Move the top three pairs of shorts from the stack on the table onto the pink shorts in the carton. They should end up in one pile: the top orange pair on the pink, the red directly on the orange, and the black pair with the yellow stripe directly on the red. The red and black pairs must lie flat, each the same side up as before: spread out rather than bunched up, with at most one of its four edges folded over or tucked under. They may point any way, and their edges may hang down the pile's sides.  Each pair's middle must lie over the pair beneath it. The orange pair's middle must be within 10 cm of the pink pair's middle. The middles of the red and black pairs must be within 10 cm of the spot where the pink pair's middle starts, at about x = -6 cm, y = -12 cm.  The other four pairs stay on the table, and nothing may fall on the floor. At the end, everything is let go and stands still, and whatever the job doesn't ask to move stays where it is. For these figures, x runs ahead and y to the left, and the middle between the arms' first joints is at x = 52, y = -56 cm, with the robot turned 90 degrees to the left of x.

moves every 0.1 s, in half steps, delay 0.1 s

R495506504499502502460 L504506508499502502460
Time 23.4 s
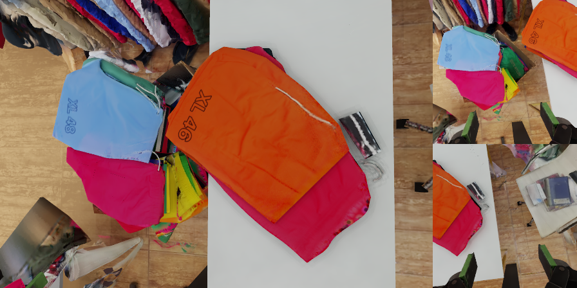C574 R566615201498588548600504498087e550570052 L384613203500588548600499501088e401569053

R491512506497504501460 L507512517497504501460
R475526515494508501460 L518526541494506501460
R465534522493512503469 L523534558493508503469
R452550530491516503479 L535550580491514503479
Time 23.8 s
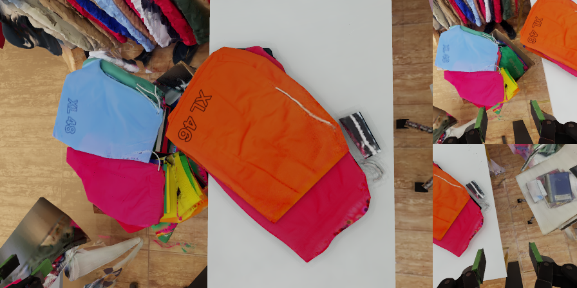C574 R563618202499589545600504493060e549567054 L387617208501589546600500497060e400563060

R448558537489518505488 L540558591488516504489
R441564540488520504500 L543562600486516503500
R440564541487520505500 L543560603487516505500
R438560540487520505500 L544560601487518505500
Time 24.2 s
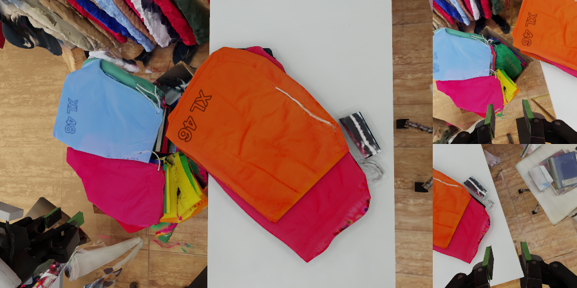C574 R552631209502593537598506479043e547557066 L395629226503593537599503486044e396548085

R440560541487520505500 L544562601486518503500
R441562540488520504500 L544562601486516503500
R441562540488522504500 L542562602488516504500
R443562541487522505500 L543562600487518505500
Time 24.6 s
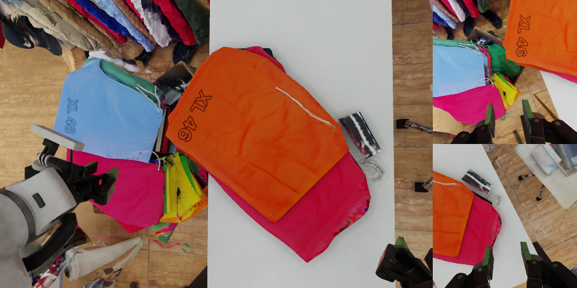C574 R539645216503596527593507464043e544548086 L404643247504596527596504473044e397543117

R443562541487520505500 L543562600485518504500
R443562541487520505500 L543562600485516504500
R441562540488520504500 L544560601486516503500
R441562540488520504500 L543562600485518504500
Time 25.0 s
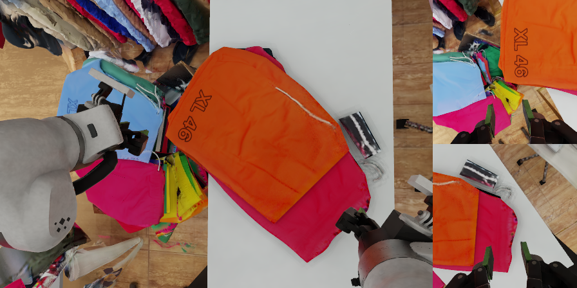C574 R527658224502599516586506449043e543543108 L414657267503599517592504460044e401550146

R442562542488520504500 L543562600485518504500
R444562542488520504500 L543560600487516505500
R446560540488520504500 L542558597487516505500
R454550531489516502500 L534548582488514504500
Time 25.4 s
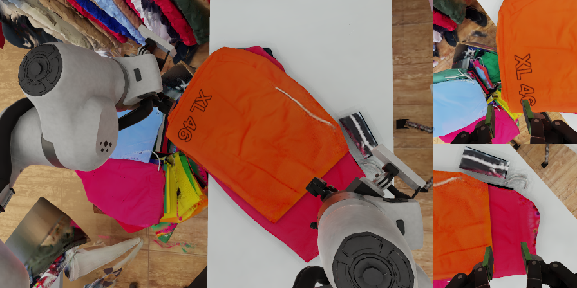C574 R514672231501600507577504436043e544544130 L423671287502600507586502448044e406566170

R463540525492514502500 L527538570491510503500
R476522517494510501500 L515522545493506503500
R483514510497504501500 L512512528496504502500
R494504505 L505504511
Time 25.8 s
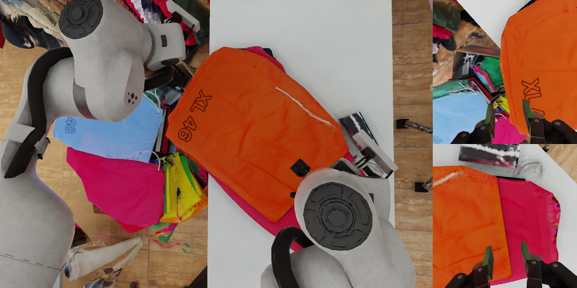C574 R507679236499600501571501430043e545548144 L428679299500600501582500443044e409583183

hold
hold
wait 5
R500508500 L500508500
R502516501 L500516500
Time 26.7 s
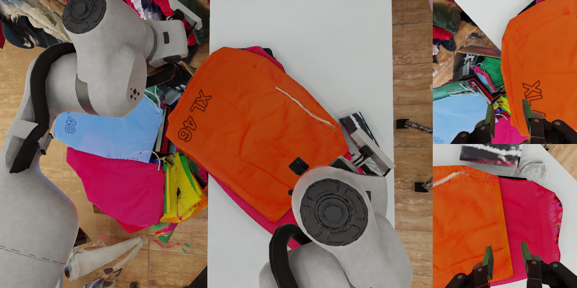C574 R507680236500600501571501430043e545549145 L428679300500600500582500442044e409585185

R501538503 L501538503
R499554504 L502552504500498500500
R499566504 L502562504
R499564504 L501560506501496498500
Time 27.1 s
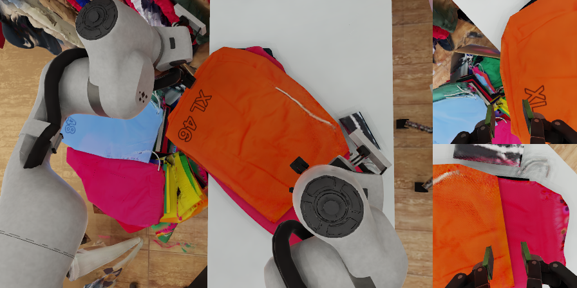C574 R507688236500600500571501430043e545551150 L428687300500600499582500443044e409588186

R501548503 L501546506
R499534502 L502534504
R499520502 L503520502
R499516502 L502516501
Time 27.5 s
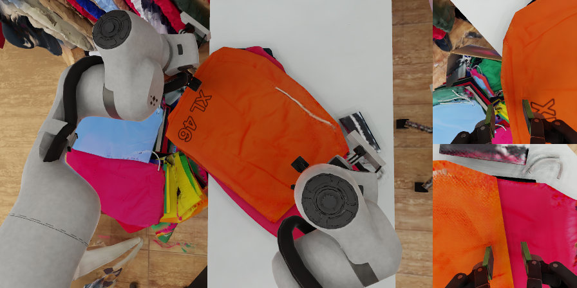C574 R507697236500600501571501430043e546555157 L428696300500600500583500444044e409592188

R499510502 L501510503
R499504502 L501504503
hold
hold
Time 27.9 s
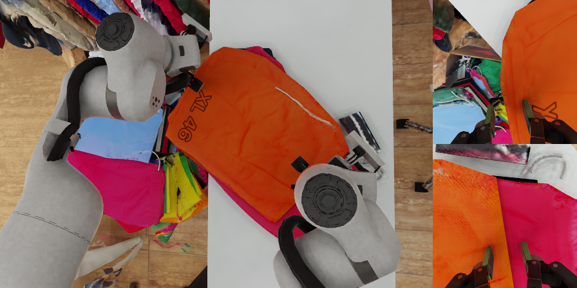C574 R507699236500600501571501430043e546556158 L428698300500600500583500444044e409593188

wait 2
R499500502500500500460 L501500503500500500460
R500500500500500500460 L501500503500500500460
R500500500500500500460 L500502500500500500460
R500500500498500499469 L500500500500500500469
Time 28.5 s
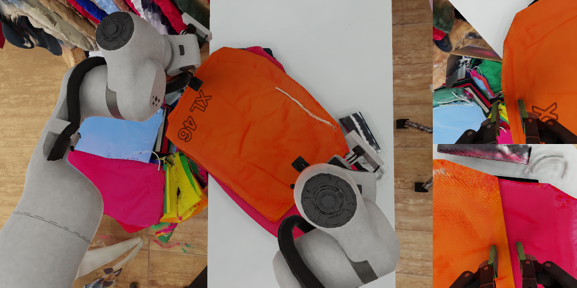C574 R507699237500600501571501430026e545556158 L428698301500600500583500444026e409593188

R500500500498500499478 L500500500500500500479
R501500498498500499488 L499498502502500501489
R501500498500500500490 L497498501502500501491
R501500498500500500490 L497498501502500501491
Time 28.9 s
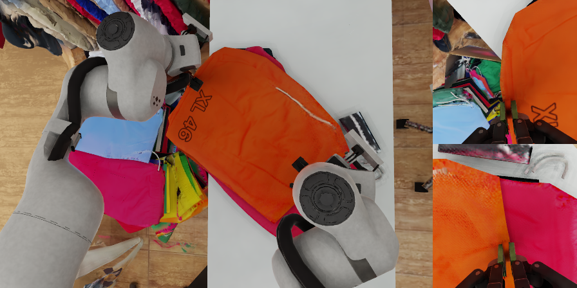C574 R506699237500600501571501430009e545556158 L429698300500600500583500444009e410593188

R500488500500500500490 L498490499499500502491
R499478502 L501480498
R494452505 L507454493
R486434510 L514436487
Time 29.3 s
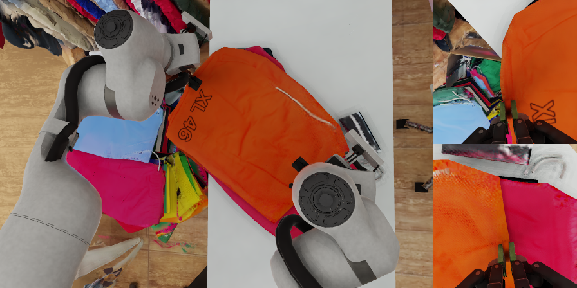C574 R506696237500600501571500430009e545555156 L429695301500600500583500444009e410591187

R472410520 L527414475
R462398527 L535406466
R461388529 L539396464
R462386527 L537392465
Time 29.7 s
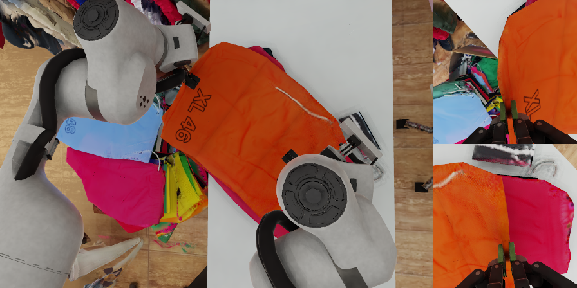C574 R502677241500600501571501429009e544551149 L434676297500600500583501444009e411581182

R474400516 L523404477
R489414505 L508418488
R497444501 L499450497
R497462501 L502468497
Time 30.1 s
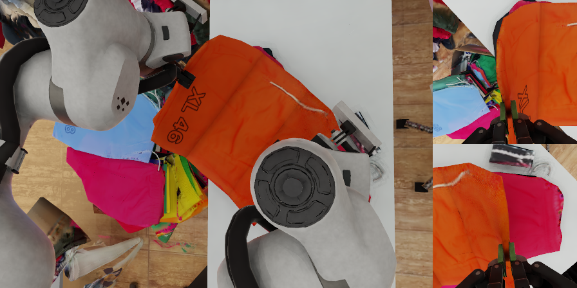C574 R498658244501600501571500430009e543548143 L437657294499600500583501444009e411574177

R496484502 L506488495
R496494502 L505496496
R497494501 L505502496
R497494501 L504502498
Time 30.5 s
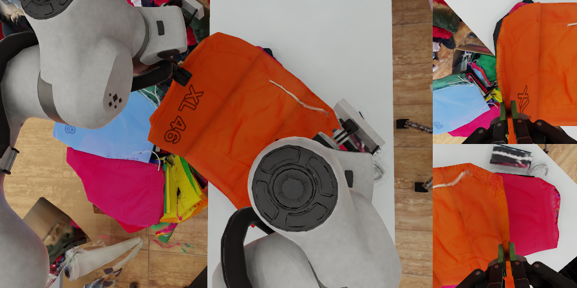C574 R498656244500600501571500430009e543548142 L437654293499600500583500444009e411574177

R497496501 L504500498
R496496502 L504498498
R497496501
hold
